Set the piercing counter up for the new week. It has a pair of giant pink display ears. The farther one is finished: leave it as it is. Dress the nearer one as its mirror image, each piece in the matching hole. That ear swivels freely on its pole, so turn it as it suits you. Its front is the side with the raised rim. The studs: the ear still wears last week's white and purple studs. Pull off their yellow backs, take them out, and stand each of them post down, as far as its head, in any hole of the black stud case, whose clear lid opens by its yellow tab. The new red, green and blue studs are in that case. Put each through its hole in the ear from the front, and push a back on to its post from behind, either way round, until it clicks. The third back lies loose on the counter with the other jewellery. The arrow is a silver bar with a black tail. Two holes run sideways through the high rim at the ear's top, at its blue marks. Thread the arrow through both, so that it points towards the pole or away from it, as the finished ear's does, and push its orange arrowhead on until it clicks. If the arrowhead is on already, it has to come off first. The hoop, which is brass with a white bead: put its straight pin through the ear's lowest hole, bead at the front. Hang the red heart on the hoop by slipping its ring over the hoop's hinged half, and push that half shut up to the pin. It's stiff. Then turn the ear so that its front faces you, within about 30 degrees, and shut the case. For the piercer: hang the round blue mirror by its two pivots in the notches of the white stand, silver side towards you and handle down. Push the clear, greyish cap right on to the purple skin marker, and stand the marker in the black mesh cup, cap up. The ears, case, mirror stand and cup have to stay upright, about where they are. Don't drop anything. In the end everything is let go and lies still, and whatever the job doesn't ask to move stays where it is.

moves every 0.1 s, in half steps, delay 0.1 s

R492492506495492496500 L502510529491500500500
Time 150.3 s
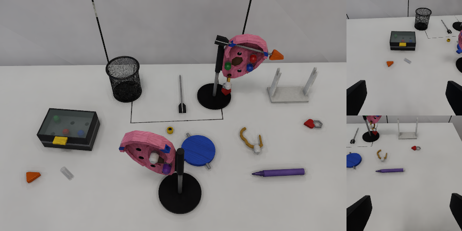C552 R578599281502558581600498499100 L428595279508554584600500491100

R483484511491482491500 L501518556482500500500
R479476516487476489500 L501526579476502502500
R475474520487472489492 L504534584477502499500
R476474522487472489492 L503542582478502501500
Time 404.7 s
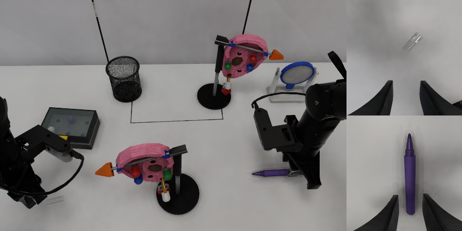C552 R565649331500600500497500600029 L425639311495598483580493440033

L482514521498552513500
L495514521497552511495
L505516522497552511495
L520518521499550512500
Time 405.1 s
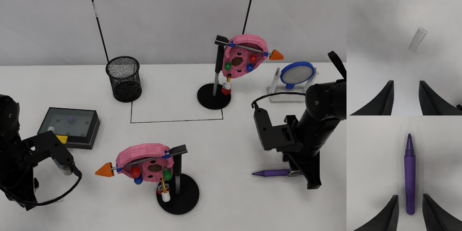C552 R565649331500600500497500600029 L423641313485598484561496421029

L528518519501548511500
L524514515502536508500
L521512509501526506500
L520512503498520505500
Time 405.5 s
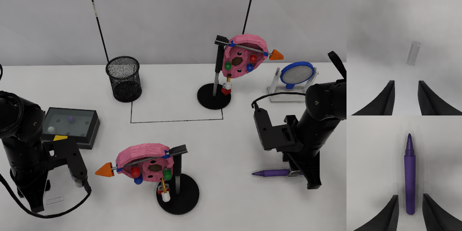C552 R565649331500600500497500600029 L428644316478597489541499409028

L519512501498518505500
L516510500500516504500
L514510501500516504500
L513510500500514504500
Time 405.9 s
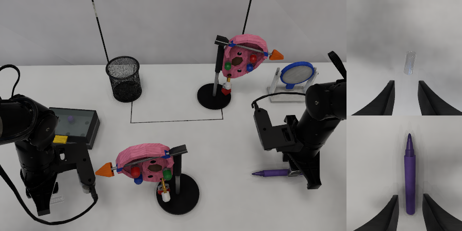C552 R565649331500600500497500600029 L432645317476597491533499406028

L513510500499514503500
L511508499499512503500
L506506499499508503500
L502506499499506503500
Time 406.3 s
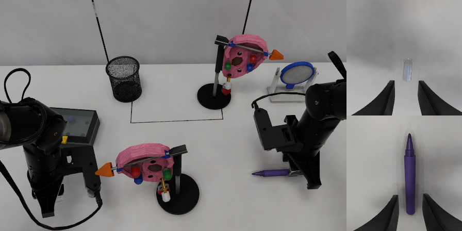C552 R565649331500600500497500600029 L434646317475597493528500404028

L497504499
L497504499
L496504497
L496504497
L497504499
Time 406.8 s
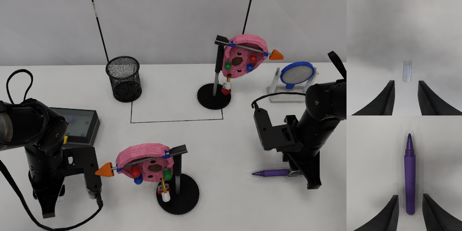C552 R565649331500600500497500600029 L434646317475597493526500404028

hold
hold
hold
hold
